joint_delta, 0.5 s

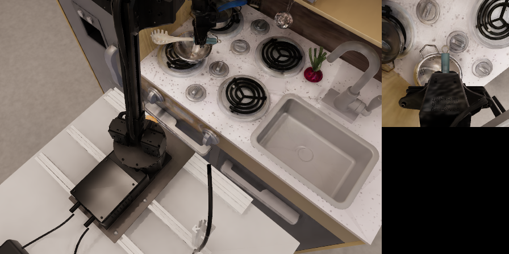R joints 19 13 24 -1 48 63, 295 98 82, 6 0 -100, -71 -71 -4, 13. Camera -101 -211 660, 32 27 -91, 65 -76 0

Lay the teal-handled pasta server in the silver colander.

R557542503513479455487
